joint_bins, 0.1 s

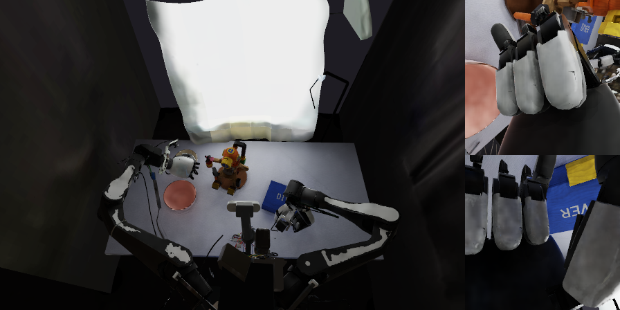R joints -17 -54 38 -16 -92 67, 239 -166 101, 14 60 -78, 8 78 62, 41, tips 33 107 76, 35 40 81, 22 77 10, 38 76 -3, 52 74 -17. L joints 35 -56 97 -85 79 -131, 481 262 137, 25 7 -97, -27 -95 -14, 60, tips 30 -111 77, 31 -25 80, 21 -71 12, 36 -70 -1, 51 -70 -13. Camera -127 9 1200, 53 3 -85, 4 -100 -2

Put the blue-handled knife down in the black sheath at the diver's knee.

127 124 134 139 126 134 101 128 128 128 128 128 128 128 128 128 128 128 128 128 128 128 128 128 128 128 128 128 179 128 128 128 128 128 128 128 128 128 128 128 128 128 128 128
